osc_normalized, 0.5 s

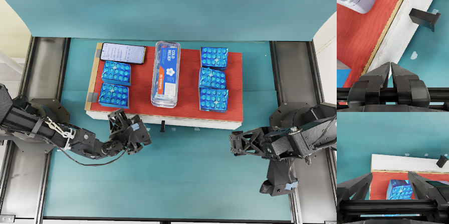R -68 -214 191, 15 17 -97, -14 98 15, 62. L 14 117 52, 58 -36 -73, -80 -43 -42, 0. Camera -163 5 806, 28 0 -96, 2 -100 1

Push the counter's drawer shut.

[0.000, 0.000, 0.000, 0.000, 0.000, 0.000, -0.94, -0.245, 0.026, 0.112, 0.005, 0.000, -0.001, 0.59]
